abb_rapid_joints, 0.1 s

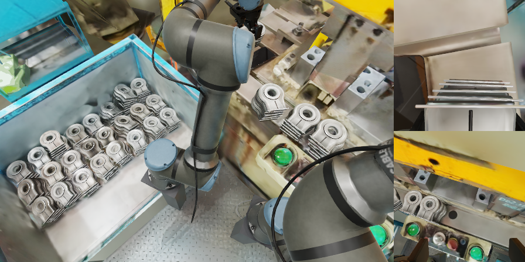R joints -139 -77 -43 -132 111 -45, 147 -451 1026, 49 -1 -87, -2 -100 0, 88. L joints -83 -115 -76 -80 89 218, 672 170 512, -3 1 -100, 51 86 -1, 85. Camera -212 -20 1261, 42 20 -89, 45 -89 1
T_ROB_R: MoveAbsJ [-139.1,-76.7,-42.8,-131.7,110.8,-44.7], vmax, fine, tool0;
T_ROB_R: g_MoveTo 87.6;
T_ROB_L: MoveAbsJ [-82.8,-115.3,-75.9,-79.6,89.3,217.8], vmax, fine, tool0;
T_ROB_L: g_MoveTo 85.1;

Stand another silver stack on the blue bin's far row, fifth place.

T_ROB_L: MoveAbsJ [-82.7,-114.0,-77.2,-79.6,89.3,215.5], vmax, fine, tool0;
T_ROB_L: g_MoveTo 44.2;
